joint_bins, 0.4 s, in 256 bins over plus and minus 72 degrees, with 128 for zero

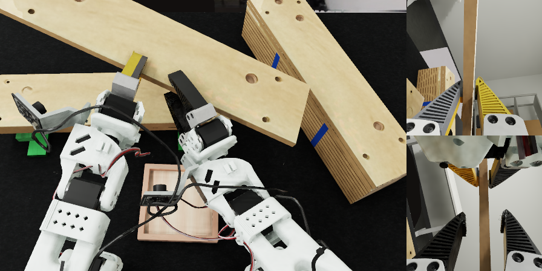R joints -32 -38 68 -37 -7, 217 15 215, 84 52 13, -2 -22 98, 26. L joints 8 -54 55 1 -11, 235 55 237, 97 -24 -3, -3 -23 97, 8. Camera -13 -6 573, 43 -3 -90, 0 -100 3

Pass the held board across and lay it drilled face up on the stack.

128 126 125 132 129 0 128 127 128 127 128 0
